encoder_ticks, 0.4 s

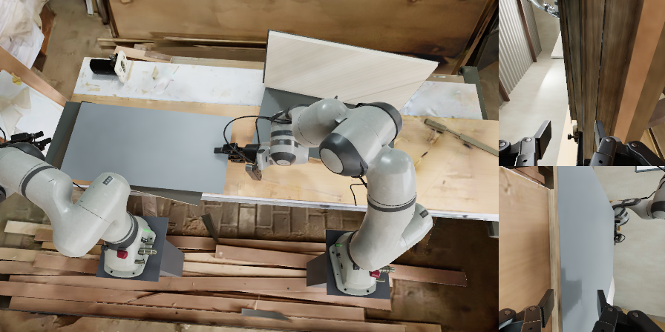R joints 37 31 7 -132 131 120 99, 330 117 71, 3 97 -26, 0 26 97, 53. L joints 66 82 16 -53 -71 50 -125, 357 834 47, 47 -88 5, 2 -4 -100, 53. Camera -193 -21 1274, 37 1 -93, 7 -100 2
2470,2403,2131,547,3537,3415,3177,53,2795,2980,2236,1446,1244,2615,627,53

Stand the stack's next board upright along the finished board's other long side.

2479,2422,2136,572,3547,3426,3174,53,2795,2980,2236,1446,1244,2615,627,53
